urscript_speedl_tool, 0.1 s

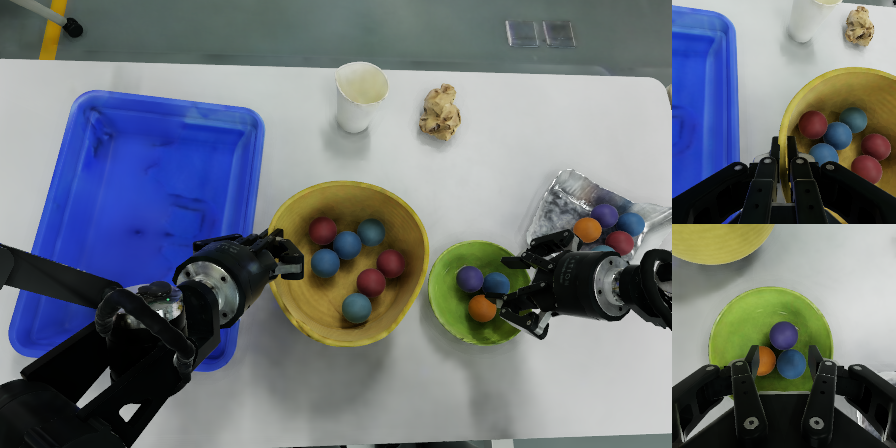R 277 629 126, -34 92 21, 48 -2 88, 52. L -32 571 162, 31 78 54, 95 -26 -17, 9. Camera 714, 8 95 30, 100 -8 0

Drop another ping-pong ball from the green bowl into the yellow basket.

speedl(in_tool([-0.002, -0.003, 0.011, 0.00, 0.00, 0.00]), a=5) # right
rq_move(102) # right
speedl(in_tool([0.000, 0.000, 0.000, 0.00, 0.00, 0.00]), a=5) # left
rq_move(255) # left
